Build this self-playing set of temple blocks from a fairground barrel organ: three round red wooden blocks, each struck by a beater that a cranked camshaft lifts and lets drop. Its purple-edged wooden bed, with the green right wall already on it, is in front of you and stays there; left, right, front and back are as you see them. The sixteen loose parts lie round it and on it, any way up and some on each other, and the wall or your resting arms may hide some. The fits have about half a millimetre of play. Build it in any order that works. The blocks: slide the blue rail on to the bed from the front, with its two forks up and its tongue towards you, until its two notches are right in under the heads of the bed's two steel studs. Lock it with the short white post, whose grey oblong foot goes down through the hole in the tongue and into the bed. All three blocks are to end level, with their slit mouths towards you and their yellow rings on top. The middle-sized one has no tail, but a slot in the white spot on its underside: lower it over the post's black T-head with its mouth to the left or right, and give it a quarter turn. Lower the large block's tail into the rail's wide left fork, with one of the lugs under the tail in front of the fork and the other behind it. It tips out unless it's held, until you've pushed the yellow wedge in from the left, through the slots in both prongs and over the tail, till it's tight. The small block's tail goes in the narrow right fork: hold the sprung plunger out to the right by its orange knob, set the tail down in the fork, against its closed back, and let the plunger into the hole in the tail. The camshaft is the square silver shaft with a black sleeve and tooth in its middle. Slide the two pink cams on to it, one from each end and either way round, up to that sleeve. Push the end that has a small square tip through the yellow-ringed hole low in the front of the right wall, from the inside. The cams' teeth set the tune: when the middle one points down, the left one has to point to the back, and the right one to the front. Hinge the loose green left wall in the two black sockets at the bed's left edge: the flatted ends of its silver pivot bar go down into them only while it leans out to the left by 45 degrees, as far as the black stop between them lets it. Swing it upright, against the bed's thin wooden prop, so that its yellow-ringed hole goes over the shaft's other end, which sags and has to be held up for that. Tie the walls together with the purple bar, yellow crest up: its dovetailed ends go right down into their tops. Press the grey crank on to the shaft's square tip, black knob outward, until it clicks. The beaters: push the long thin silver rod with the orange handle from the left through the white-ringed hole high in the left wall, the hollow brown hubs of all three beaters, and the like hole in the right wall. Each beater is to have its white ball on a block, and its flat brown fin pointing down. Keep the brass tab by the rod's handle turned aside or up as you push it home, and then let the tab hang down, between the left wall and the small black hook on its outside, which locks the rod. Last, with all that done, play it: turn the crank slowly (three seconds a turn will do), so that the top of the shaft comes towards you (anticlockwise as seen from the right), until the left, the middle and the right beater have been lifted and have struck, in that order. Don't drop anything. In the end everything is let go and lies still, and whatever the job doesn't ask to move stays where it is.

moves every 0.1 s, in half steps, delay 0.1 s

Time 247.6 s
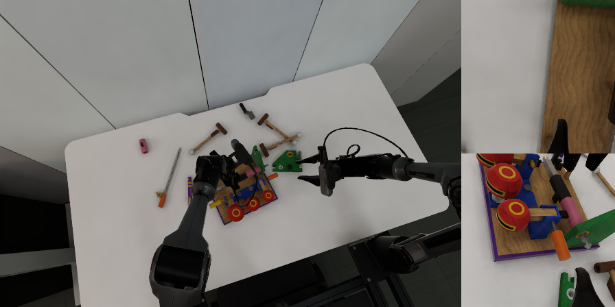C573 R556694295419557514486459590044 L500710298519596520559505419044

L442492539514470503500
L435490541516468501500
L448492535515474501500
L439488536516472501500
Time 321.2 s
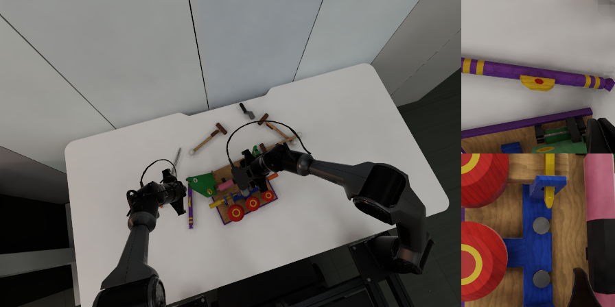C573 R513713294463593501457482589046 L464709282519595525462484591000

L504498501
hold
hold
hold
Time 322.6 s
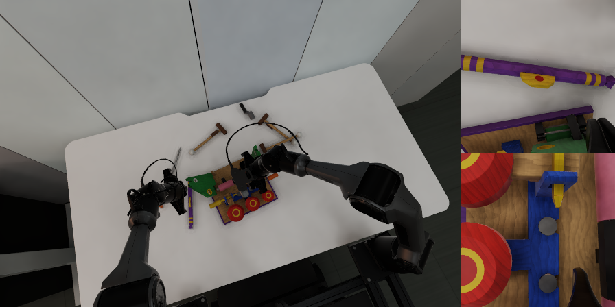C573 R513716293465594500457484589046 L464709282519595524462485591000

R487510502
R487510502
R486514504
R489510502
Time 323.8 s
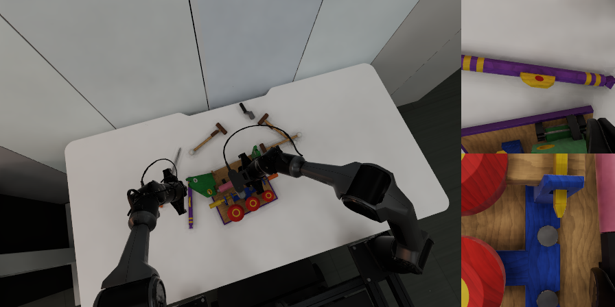C573 R511720293464593500456483588023 L464709282519595524462485591000

R496500501500500500479
R496500501500500500479
hold
hold
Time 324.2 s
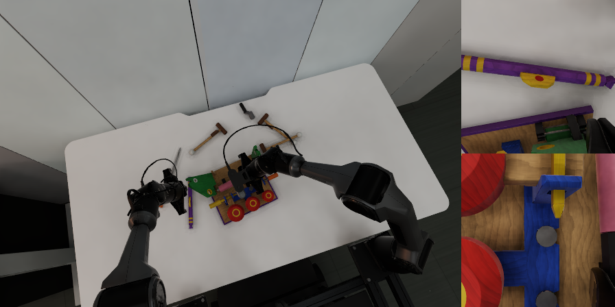C573 R511720293464593500457484589023 L464709282519595524462485591000

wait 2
R500496500498500506490
R502492501494500511490
R501490503493500515490
R501488503492502516490
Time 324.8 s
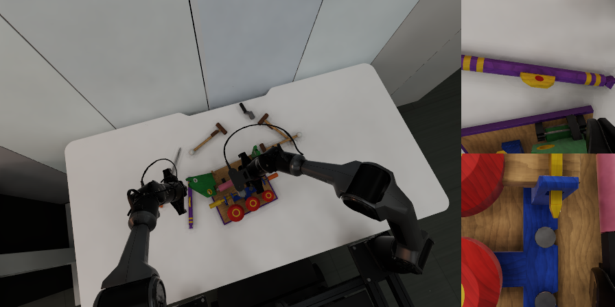C573 R511720293462592498457484589023 L464709282519595524462485591000

R504488501494502511490
R506492502498502506490
R506496502
R506496502
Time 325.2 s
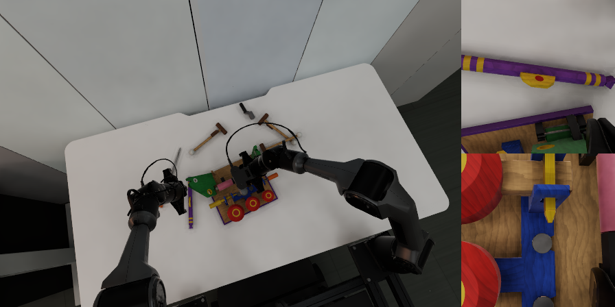C573 R510718293456590495458484590023 L464709282519595524462485591000

R506496502
R506498502
R506498502
R506498500
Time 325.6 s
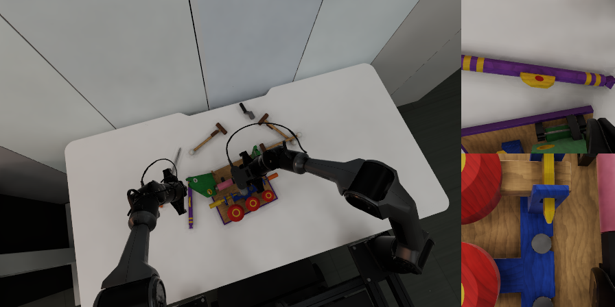C573 R510718293456590496459484590023 L464709282519595524462485591000

R504498499
R503498497
hold
hold
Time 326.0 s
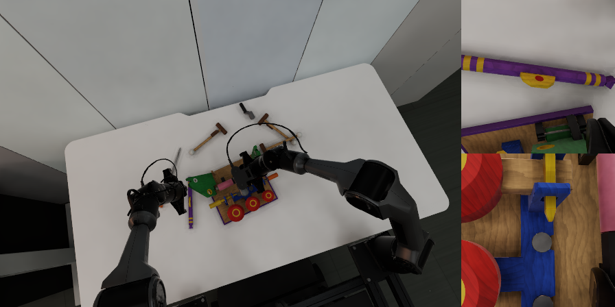C573 R510718293456590496458483589023 L464709282519595524462485591000

hold
hold
R502498501497500503490
R501496503496498507490
R499496502498498506490
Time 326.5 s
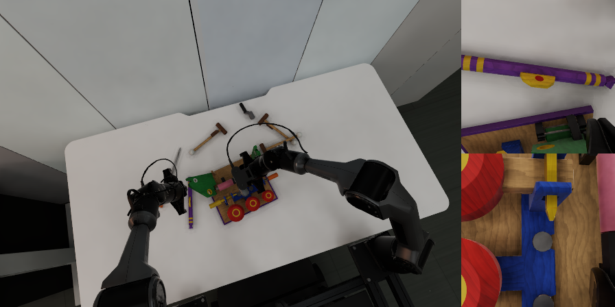C573 R510718293455589496458483589023 L464709282519595524462485591000

hold
hold
hold
hold
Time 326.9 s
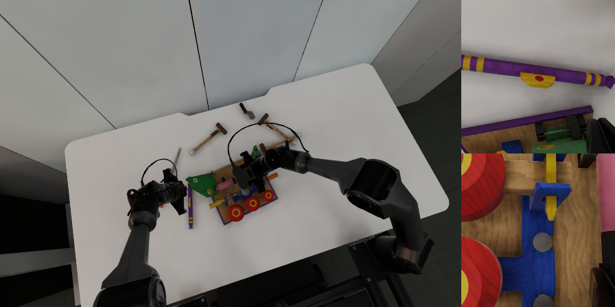C573 R510718293454588495458483589023 L464709282519595524462485591000

L503498503
L507498504
L511500506
L513502505
L513498505
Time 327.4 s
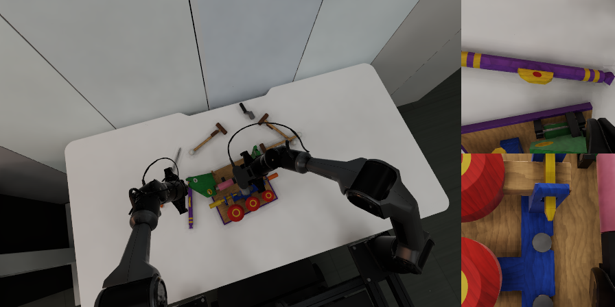C573 R510718293453588495458483589023 L466708283520595524462484591000

L513494505
L509492505
L509490503
L511488504
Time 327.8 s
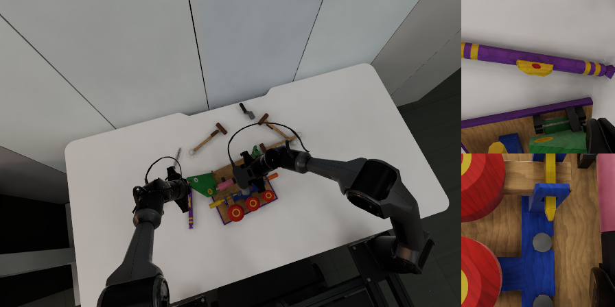C573 R510718293453588495458483589023 L467708284519595524462485591000

L511490504
L511488504
L511486506
L511486506
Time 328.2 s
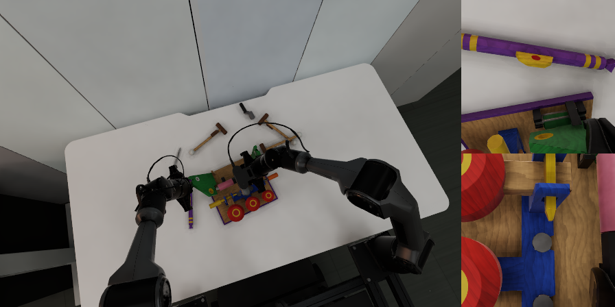C573 R510718293453588495458483589023 L469707285520595524462485591000

L511486506
L513486506
L511486504
L511486506
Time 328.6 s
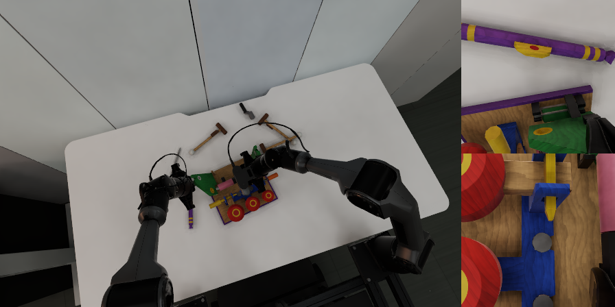C573 R510718293453588495458483589023 L471706285520595523462485591000

L511486506
L509486505
L511486506
L513486506
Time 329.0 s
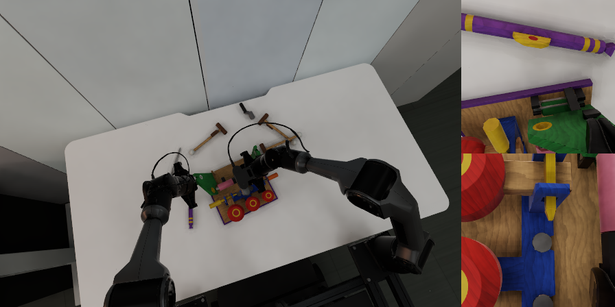C573 R510718293453588495458483589023 L473705286520595523462485591000

L509486505
L511486506503500499500
L511488506
L511488506
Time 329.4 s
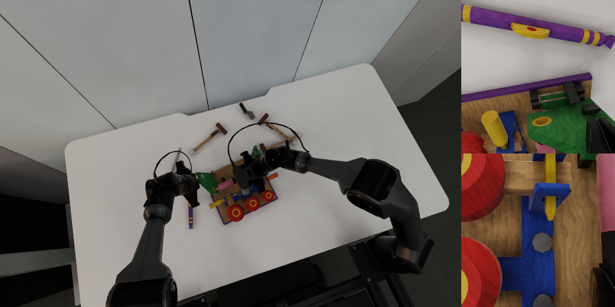C573 R510718293453588495458483589023 L475704287520595523463485592000

L513488506
L515488507
L513488506
L513490506
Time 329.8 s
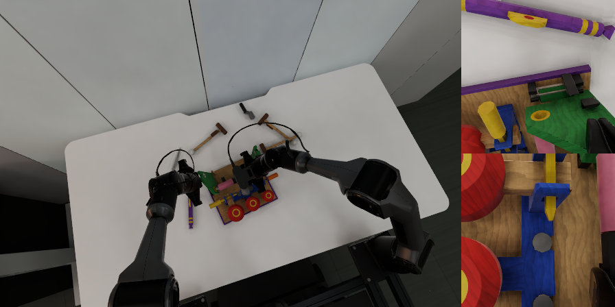C573 R510718293453588495458483589023 L477703288520595524463485591000

L513492506
L509494505
L509496503
L511496504
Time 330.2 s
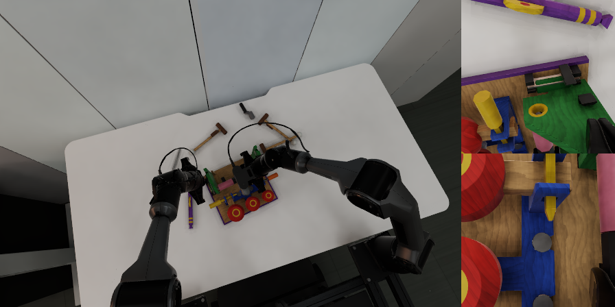C573 R510718293453588495458483589023 L479702289520595525462484591000

L509498503
L509500503
L509500503
L511500504
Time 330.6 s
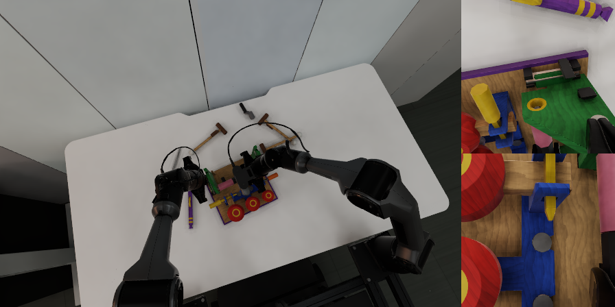C573 R510718293453588495458483589023 L481702290520595525462484591000

L513500505
L513500506
L515502507
L515502505
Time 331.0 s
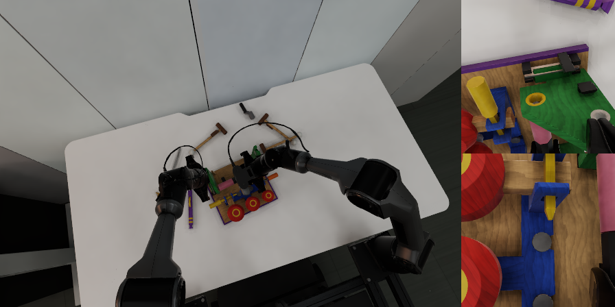C573 R510718293453588495458483589023 L483702291520595525462484591000

L517502506
L520502505
L518502504
L515502501
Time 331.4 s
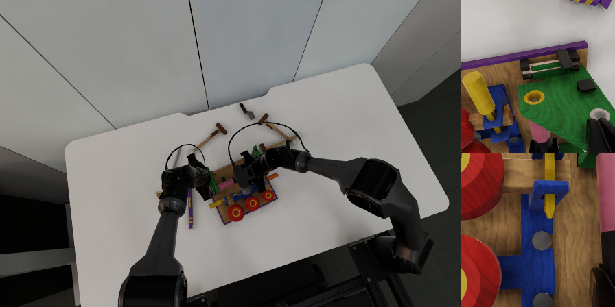C573 R511718293454588495458483589023 L484702292519595524462484591000

L509502499
L506502500
L506502500
L504502499
L504502499
L504502499
L504500499
hold
R500500500500500500523
R500500500500500500523
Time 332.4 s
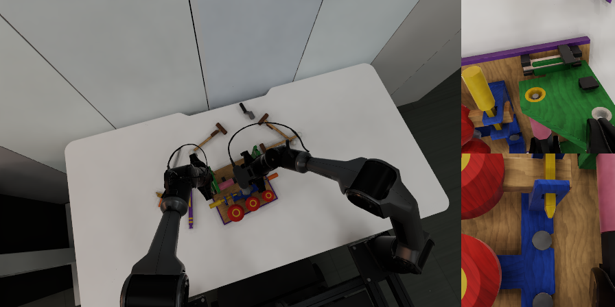C573 R511718293454588495458483589025 L485702292519595524462485591000

R500500500500500500519
R502500501
hold
hold
